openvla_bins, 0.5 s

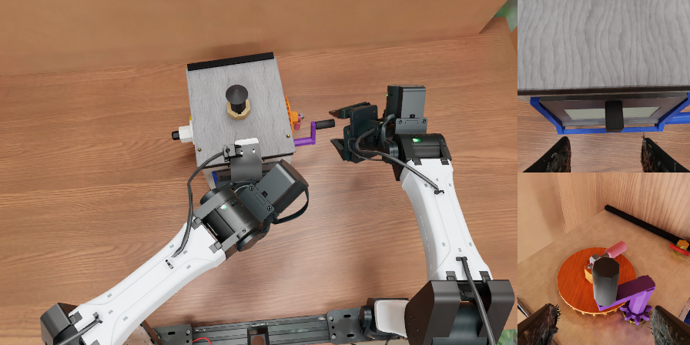R 162 -96 801, -51 -24 82, 13 93 36, 54. L -25 13 736, -7 -33 94, 99 -13 2, 44. Camera 947, -1 -34 -94

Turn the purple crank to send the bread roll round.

128 128 128 128 128 128 150 109 142 127 146 128 197 122
